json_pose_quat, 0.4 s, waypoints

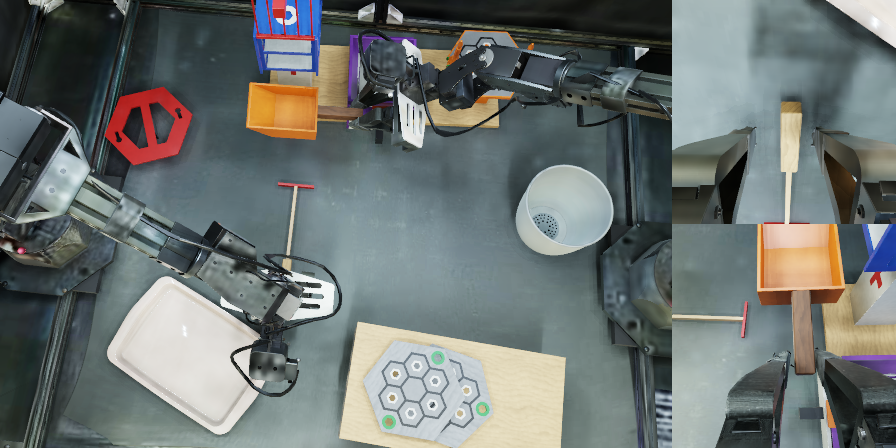R 193 26 109, -5 76 -64, 100 7 0, 15. L -53 103 17, 23 0 -97, -2 100 -1, 39. Camera -225 24 916, 29 2 -96, 10 -99 1
{"right": {"position": [0.193, 0.026, 0.109], "rotation": [0.307, -0.618, -0.664, -0.289], "gripper": 0.015}, "left": {"position": [-0.053, 0.103, 0.017], "rotation": [0.115, -0.010, 0.993, -0.003], "gripper": 0.039}}

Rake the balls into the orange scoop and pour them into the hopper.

{"right": {"gripper": 0.000}, "left": {"position": [-0.052, 0.109, 0.012], "rotation": [0.117, -0.006, 0.993, 0.005], "gripper": 0.036}}
